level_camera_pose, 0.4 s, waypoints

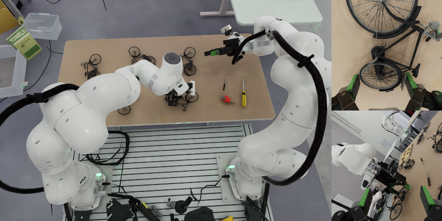R 214 863 710, -96 -1 -26, -18 76 62, 81. L 26 1010 531, 0 100 0, -6 0 -100, 76. Camera 1028, 0 91 41, 100 0 0
R553716428404499474482576562081 L506752383500600500494500400076

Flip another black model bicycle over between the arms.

R553716428403500474483576563081 L506740383500600500493500400036
